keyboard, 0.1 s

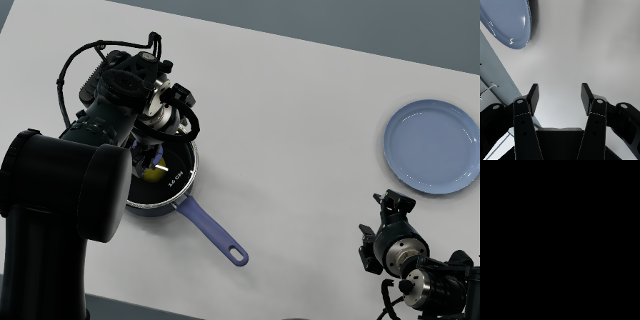R 232 1097 293, -12 77 63, -36 55 -75, 58. L -120 985 379, 4 100 7, 57 -8 82, 86. Camera 1182, 0 94 34, 100 0 0

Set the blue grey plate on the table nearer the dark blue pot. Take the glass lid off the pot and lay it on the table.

R> d14 f5 w2 i1 q1 l2 x9 L> a8 f1 w1 i1 e2 j2
